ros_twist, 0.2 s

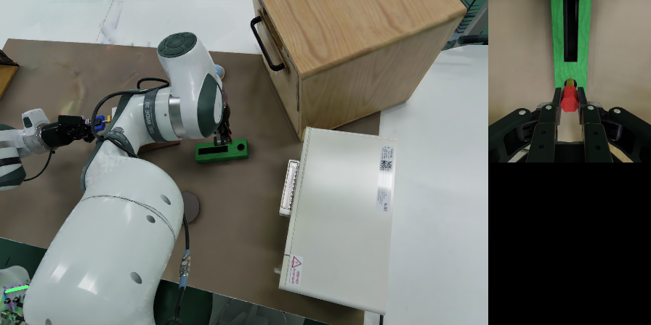R 582 -318 122, -3 -2 -100, 97 25 -3, 20. L 557 78 145, 37 -93 0, 3 2 100, 15. Camera 296 -560 810, 29 24 -93, 21 -96 -18

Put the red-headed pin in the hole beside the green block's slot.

right_twist: {linear: {x: 0.001, y: -0.027, z: -0.012}, angular: {x: 0.00, y: 0.00, z: 0.00}}
right_gripper: {position: 0.000}
left_twist: {linear: {x: 0.000, y: 0.000, z: 0.000}, angular: {x: 0.00, y: 0.00, z: 0.00}}
left_gripper: {position: 0.000}
